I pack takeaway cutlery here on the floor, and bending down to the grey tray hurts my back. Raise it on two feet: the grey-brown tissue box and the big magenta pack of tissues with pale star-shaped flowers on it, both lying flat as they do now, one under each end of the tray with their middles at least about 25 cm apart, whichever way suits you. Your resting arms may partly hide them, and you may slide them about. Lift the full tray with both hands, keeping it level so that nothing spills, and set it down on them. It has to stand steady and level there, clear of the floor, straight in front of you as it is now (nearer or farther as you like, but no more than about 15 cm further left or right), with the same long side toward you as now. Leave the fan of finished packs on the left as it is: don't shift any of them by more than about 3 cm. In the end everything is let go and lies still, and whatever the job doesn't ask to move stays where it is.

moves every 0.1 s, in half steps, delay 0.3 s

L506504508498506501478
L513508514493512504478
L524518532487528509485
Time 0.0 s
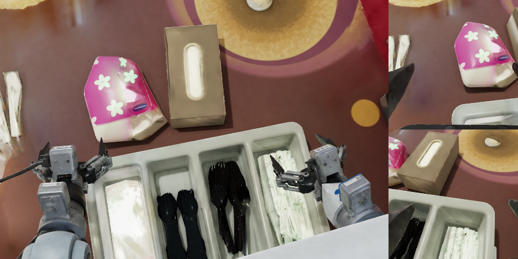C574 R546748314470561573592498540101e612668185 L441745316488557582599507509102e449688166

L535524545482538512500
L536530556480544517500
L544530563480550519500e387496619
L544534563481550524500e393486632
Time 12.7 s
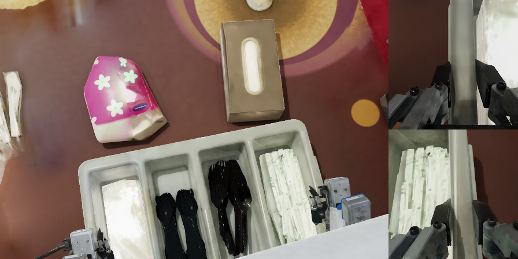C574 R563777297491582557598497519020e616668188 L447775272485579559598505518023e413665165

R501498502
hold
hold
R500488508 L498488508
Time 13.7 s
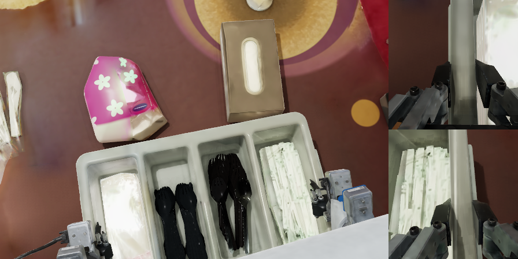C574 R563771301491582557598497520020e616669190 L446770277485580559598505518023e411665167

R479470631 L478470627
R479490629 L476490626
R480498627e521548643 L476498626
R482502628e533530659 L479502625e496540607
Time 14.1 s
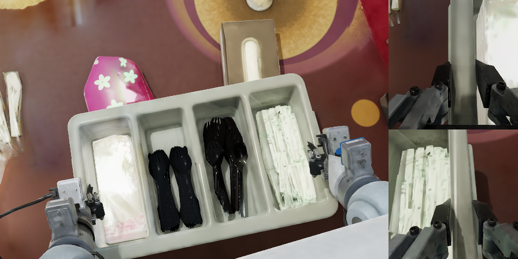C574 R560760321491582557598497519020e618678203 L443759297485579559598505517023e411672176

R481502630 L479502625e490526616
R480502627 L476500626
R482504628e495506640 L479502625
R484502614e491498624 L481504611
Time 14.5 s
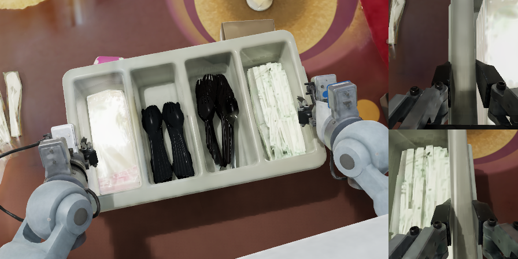C574 R556760346491581557598498519020e620688229 L439758321485579560598505518023e414683194

R485502602 L484502599e491492597
R491520574 L487518573e483482580
R493536554e492490564 L488530555
R497540524e508482550 L495538526
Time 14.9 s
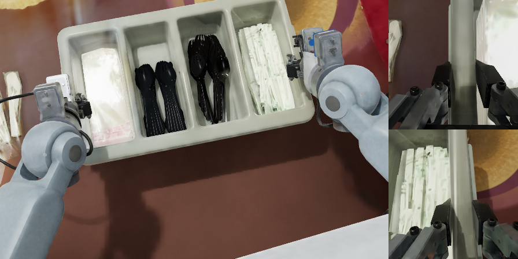C574 R552760369491581558598497519020e618690253 L435759345485579560598505518023e415687214

R502534509 L500534508e489486524
R501518502 L499518502e485484516
R502510499e504494509 L500508500
R501508498e504494507 L499508498
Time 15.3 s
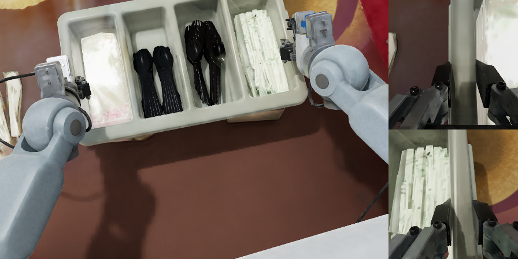C574 R550765379491581558598498519020e616688264 L434764354485578560598505518023e414686225

R501508496 L499506496
R501508496 L499506496
R501508496 L499506496
R501508496 L499506496
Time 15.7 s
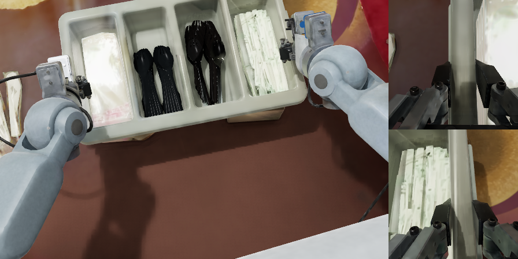C574 R550766379491581558598497519020e617688265 L434764355485578560598505518023e412684227

R501506496 L501506496
R501506496 L501504496
R501506496 L501504496
R501506496 L501504498
R501506496 L501504498
R501504496 L501504498
R501504496 L501504498
R501506496
R501506496
R501504496
R501504496498500499526 L501502498500500500524
R501504496498500499526 L501500498500500500524
R501504496498500499522e517480520 L501500498500500500520
R494498498499500502507e523474528 L510496501501502498506e480480511
R496484501 L510484501e473472513
R492474498 L503468505
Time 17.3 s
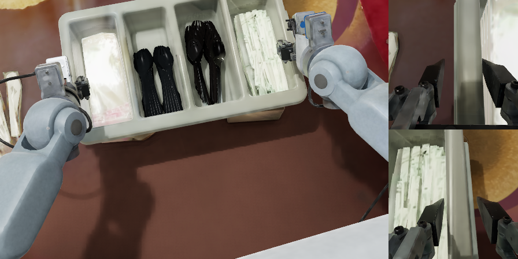C574 R551767379492581558598497519041e617687266 L432765354484578560598506519042e412684227

R496444499 L505438506
R500418500e541452531 L506416502
R497404503e548442537 L504400507e460456507
R497402503 L508400509e457450513
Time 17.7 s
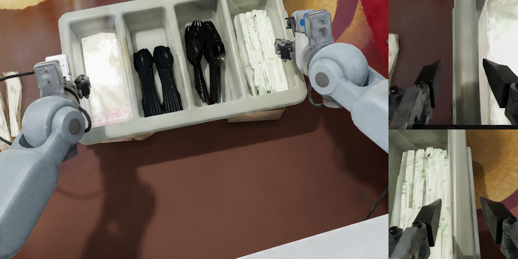C574 R551763379492581558598496519044e620684269 L433762354484579559598506518045e408680228

R493432496 L507424506
R496454499 L510450503
R499482496e521466523 L506480500e483476508
R499494498e519468522 L502490501e485480508
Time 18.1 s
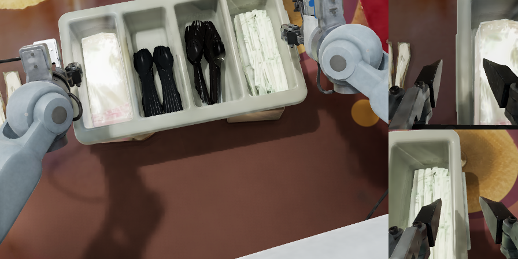C574 R551746379492581558598496519044e626677273 L432744355484579560598506518045e403674229

R501502496
R500506494 L505502497
R502504494 L505500497
R502504494 L505500497
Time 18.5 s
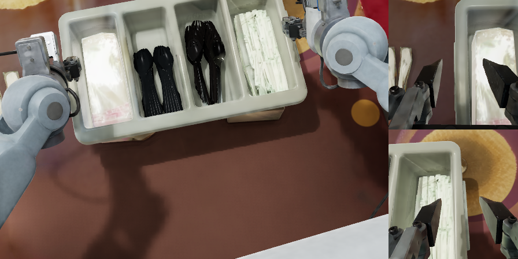C574 R550741380491581559598496519044e629673275 L433740355484578560598506518045e400671230

R503502497
hold
hold
hold
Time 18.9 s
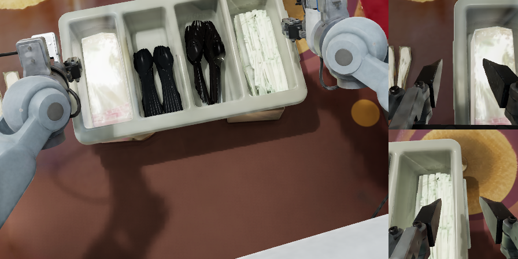C574 R550742379491581558598497519044e629673275 L433740355485578560598506518045e400670230

hold
hold
hold
hold
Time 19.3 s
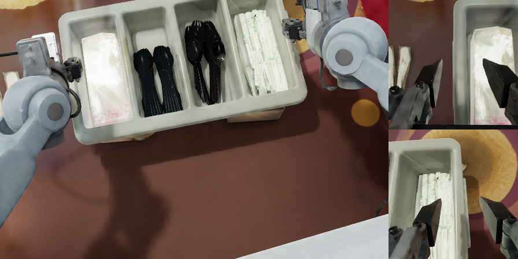C574 R551742379491581558598497519044e629673276 L433740354485578560598506518045e400670230

hold
hold
hold
hold
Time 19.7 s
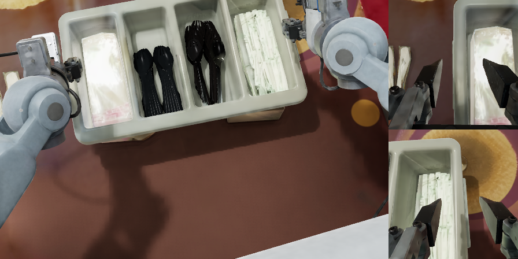C574 R551742379491581558598497519044e629673276 L433740354485578560598506518045e400670230

hold
hold
hold
hold
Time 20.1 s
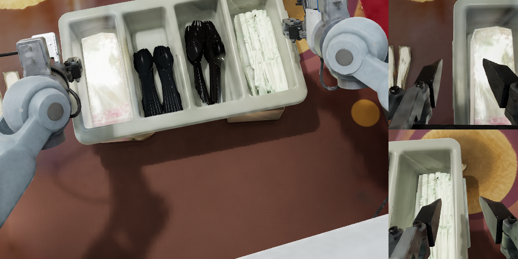C574 R551742379491581558598497519044e629673276 L433740354485578560598506518045e400670230

done
